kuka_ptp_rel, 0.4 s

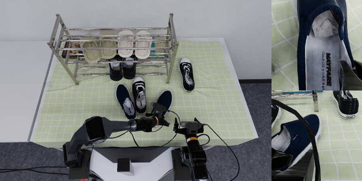R joints 1 1 3 -3 26 5, 170 -301 124, 90 0 -44, -1 -100 -1, 100. L joints -75 122 -81 45 25 -81, 212 -179 52, 42 -44 -80, -51 -84 19, 10. Camera -116 -35 1015, 47 1 -88, -1 -100 -1

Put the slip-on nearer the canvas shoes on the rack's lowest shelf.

L: PTP_REL {A1 -0.03, A2 -3.21, A3 -1.33, A4 -6.19, A5 3.96, A6 6.94}
L: GRIP(0.0)
